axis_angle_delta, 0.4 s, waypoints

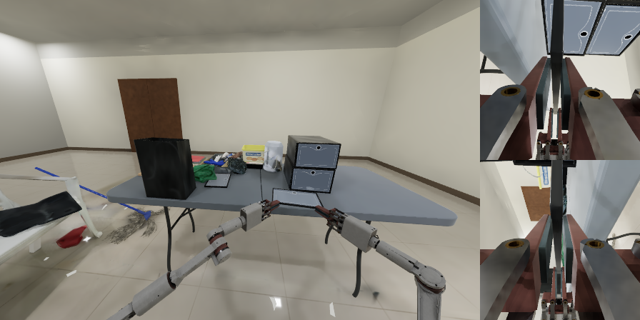R 676 -335 38, 89 46 1, 1 0 -100, 8. L 715 -156 38, 61 -79 0, -1 0 100, 8. Base. Camera 98 1 428, 96 1 -28, 2 -100 1

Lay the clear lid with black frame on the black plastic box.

right rotation: 0.31 -0.91 -0.27 0.1; gripper: 0.0
left rotation: 0.36 -0.88 0.30 0.1; gripper: 0.0
base: 0.2 2.0 0.0
